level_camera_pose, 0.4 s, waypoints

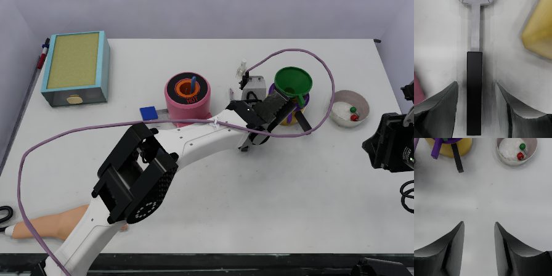R 332 504 286, -7 57 82, 100 0 9, 32. L 108 697 441, -1 70 71, 100 -1 2, 42. Camera 727, 0 86 51, 100 -1 0
R583626321493557582600500509032 L527674360499570571600499502042

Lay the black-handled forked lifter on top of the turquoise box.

R583626321492557582600500510034 L526677360500571571600500500043
